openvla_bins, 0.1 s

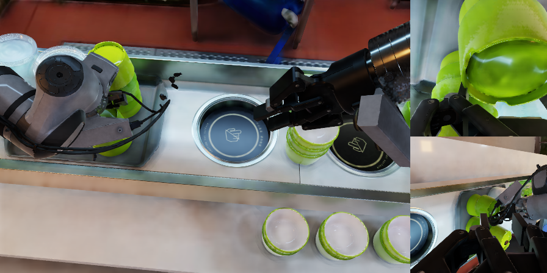R 98 -28 537, -73 30 62, -69 -38 -62, 35. L -265 -68 874, -13 8 99, -96 23 -14, 84. Camera 961, 0 -48 -88

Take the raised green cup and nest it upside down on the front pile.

128 128 128 128 128 128 101 128 129 129 128 128 128 129
